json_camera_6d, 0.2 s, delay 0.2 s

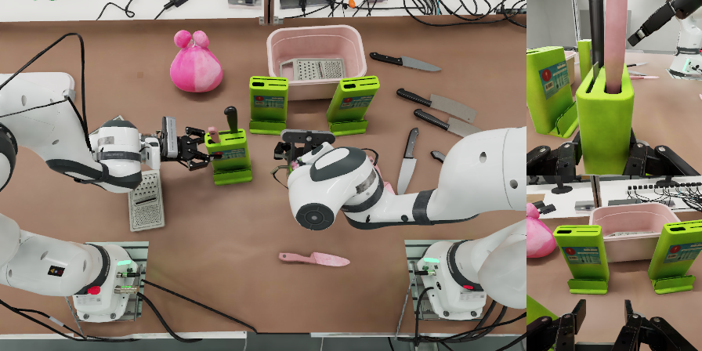R 99 -94 886, 0 -49 87, 100 4 2, 50. L -145 -83 980, 93 -4 37, 16 93 -32, 49. Camera 1035, -1 -32 -95
{"right": {"position": [0.099, -0.094, 0.886], "rotation": [0.041, -0.872, -0.487, 0.999, 0.036, 0.020], "gripper": 0.050}, "left": {"position": [-0.145, -0.083, 0.980], "rotation": [0.329, -0.357, -0.874, 0.165, 0.933, -0.319], "gripper": 0.049}}

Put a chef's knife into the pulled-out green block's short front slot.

{"right": {"position": [0.164, -0.101, 0.904], "rotation": [0.077, -0.926, -0.370, 0.997, 0.078, 0.013], "gripper": 0.050}, "left": {"position": [-0.145, -0.083, 0.980], "rotation": [0.329, -0.357, -0.874, 0.163, 0.933, -0.320], "gripper": 0.009}}
